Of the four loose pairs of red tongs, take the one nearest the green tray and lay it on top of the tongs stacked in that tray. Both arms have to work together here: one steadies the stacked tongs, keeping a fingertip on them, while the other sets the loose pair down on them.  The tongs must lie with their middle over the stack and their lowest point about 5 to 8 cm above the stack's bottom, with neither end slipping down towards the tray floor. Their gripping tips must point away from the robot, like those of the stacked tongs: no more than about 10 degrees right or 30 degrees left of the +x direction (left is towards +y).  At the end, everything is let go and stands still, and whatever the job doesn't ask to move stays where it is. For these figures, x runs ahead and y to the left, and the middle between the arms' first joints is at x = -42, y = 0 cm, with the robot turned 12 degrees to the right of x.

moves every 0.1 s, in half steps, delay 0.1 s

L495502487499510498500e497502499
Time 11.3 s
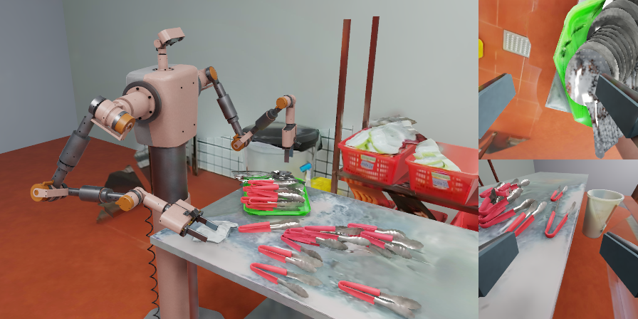C520 R475692592587534465463499407078e329671637 L562694781500600500466500406078e508675809

R498504505 L484502457497532492500e489508500
R498504507 L459510413493562488500e478516498
R498502505 L426514376491588486500e469522497
R498504505 L391514357486602486500e462524495
R500504504 L366510356481604488500e457526494
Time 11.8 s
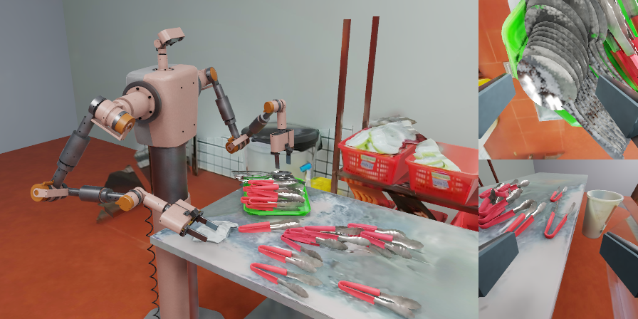C520 R475692592587534465463499407078e329671636 L553696765505600494430500428078e504677808

R500502504 L355504373478594491500e460524496
R500502504 L370498403481574494500e466518495
R498502505 L415496444488546496500e480510497
R498502505 L468496482495518498500e494504500
R498504505 L498496501
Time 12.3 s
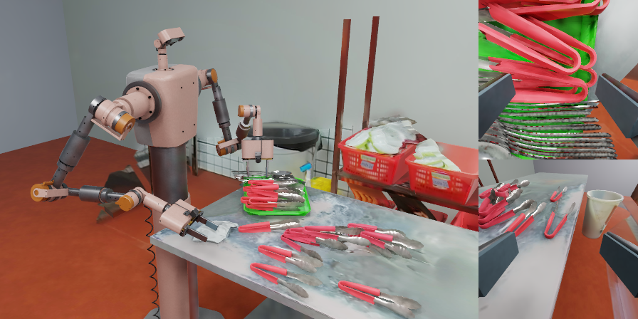C520 R475692592587534465463499407078e329671636 L520698735500597475400499498078e495683806

R500504504 L508496504
R500502504 L508496504
R497502503 L508496505
R498502505 L508496505
R500504504 L508498504
R500504504 L508498504
R498502505 L508498505
R498502505 L508496505
R500504504 L508496504
R500504504 L508498504
R498502505 L508498505
R498502505 L508496505
R498504505 L507496506
R500504504 L508496504
R500502504 L508498504
R498502505 L508498505
R498502505 L508496505
R500504504 L508496504
R499504503 L508498504
R498502505 L508498505
R498502505 L507496506
R500502504 L507496506
R500504504 L508498504
R498504505 L508498504
R498502505 L508502505499496498460
R499502503 L509506507499496498460
R500502504 L509508507501498497460
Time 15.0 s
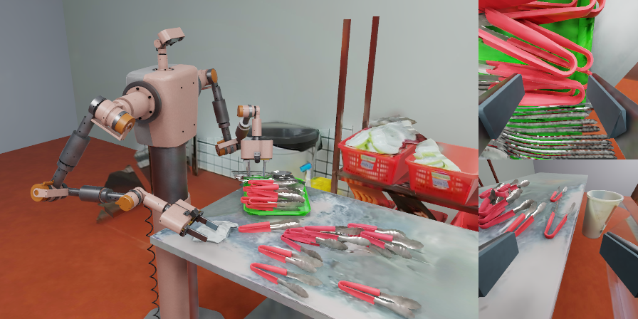C520 R475692592587533465463499407078e329671636 L520698734500596474400499498049e494683807

R498502505 L508506505501498497462
R498504505 L508506505501498497475
R500504504 L508504505
R500502504 L508504505
R498502505 L508504505e508496516
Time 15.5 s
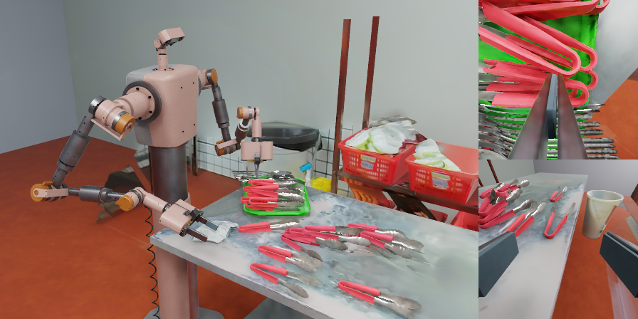C520 R475692592587533465463499407078e329671636 L520700735500596474400500498000e493683808

R498502505 L508504505e511496517
R500504504 L509502507
R500504504 L508500505
R498502505 L508500505
R497502503 L508502505
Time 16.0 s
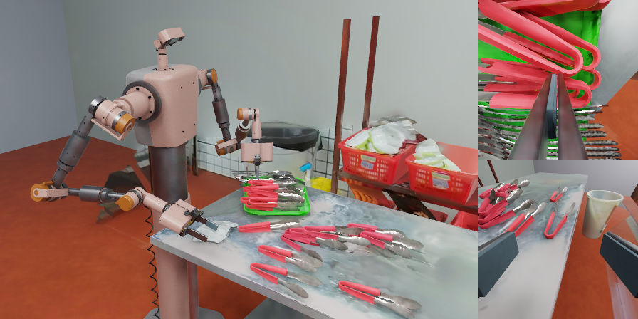C520 R475692592587533465463499407078e329671636 L520701735501597474400500498000e494683810

R497502503 L508502505
R500504504 L508502505
R500504504 L508502505
R500502504 L508502505
R498502505 L508502504
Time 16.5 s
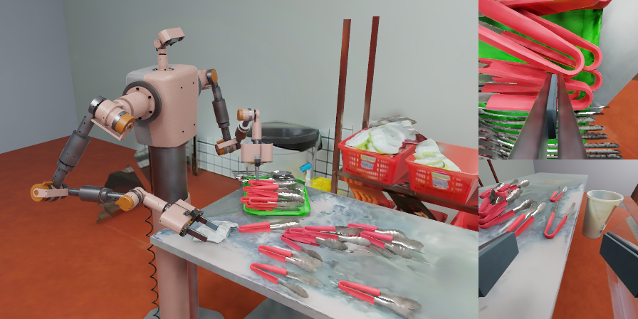C520 R475692592587533465463499407078e329671636 L520702735501596474400500498000e493683811

R498502505 L508502504
R498502505 L508500505
R500504504 L508498505
R500504504 L508498505
L508498505
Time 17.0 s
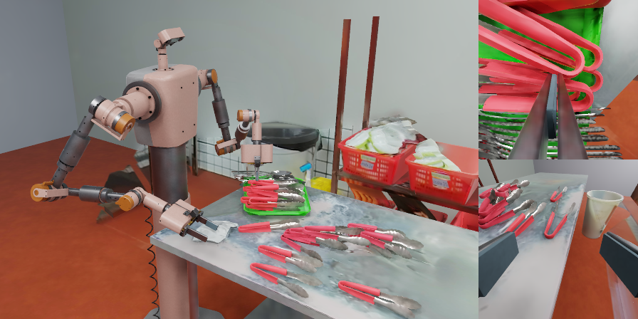C520 R475692592587533465463499407078e329671636 L520703735501597474400500498000e493684811

L505498502
L505498502
L505498502
L505498502
L505498502
L503498503
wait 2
L501502502
L501504502
L500506500
L500506500
L500504500
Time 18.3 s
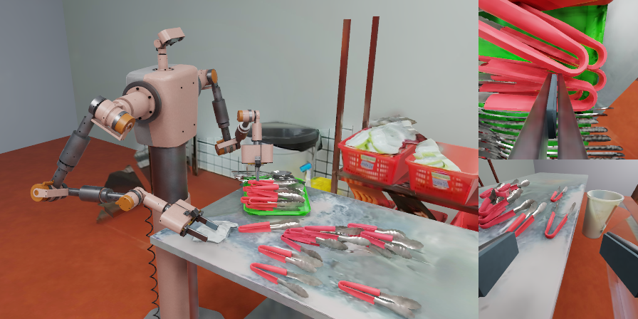C520 R475692592588534465463499407078e329671637 L521703735501597474400501497000e493684812

L500500500
hold
hold
hold
L500502500
L500504500
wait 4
R517502523501496508486
R535504549502490516486
R532496541502492512500
